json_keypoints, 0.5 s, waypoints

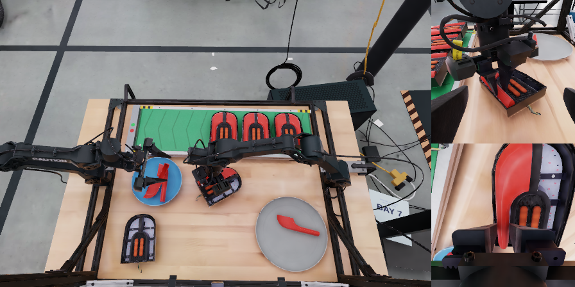R -4 34 62, -8 23 -97, -88 -48 -4, 18. L -11 177 187, -9 -96 -27, -100 9 -1, 79. Camera -299 3 1034, 41 1 -91, 1 -100 0
{"right": {"points": [5.1, 6.5, 178.8, 12.5, 43.3, 63.2, -20.9, 25.2, 61.6]}, "left": {"points": [-0.3, 292.3, 219.5, -60.3, 182.1, 186.4, 38.1, 172.7, 186.9]}}

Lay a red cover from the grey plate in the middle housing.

{"right": {"points": [4.4, 6.8, 179.4, 18.4, 47.3, 64.2, -28.2, 22.0, 61.9]}, "left": {"points": [-0.3, 292.1, 219.7, -60.8, 181.9, 186.6, 38.6, 172.5, 187.2]}}
